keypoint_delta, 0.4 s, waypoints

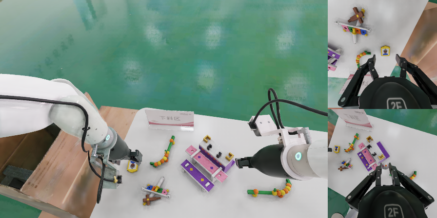R 173 581 258, -17 89 42, 98 13 13, 25. L -203 653 306, 1 99 17, -100 0 6, 69. Camera 719, -9 76 64, 99 12 0

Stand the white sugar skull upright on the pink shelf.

R417531512489486511444475524 L499500500496500500505501499
